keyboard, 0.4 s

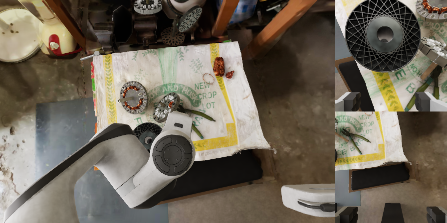R 305 427 -69, -2 100 2, 100 2 2, 78. L 16 625 29, 2 99 10, 25 -10 96, 63. Camera 753, 0 98 21, 100 0 0

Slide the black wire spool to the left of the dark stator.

L> a2 f27 s1 z2
